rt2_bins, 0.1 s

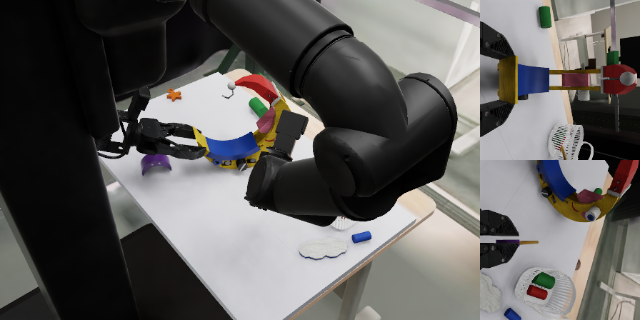R 207 -206 149, 55 40 -73, 51 -86 -9, 11. L 178 80 88, 85 -38 -36, -41 -91 0, 61. Camera -320 -720 898, 45 58 -68, 79 -61 0

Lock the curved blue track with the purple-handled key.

0 125 134 123 127 118 136 255 128 128 128 128 128 128 208
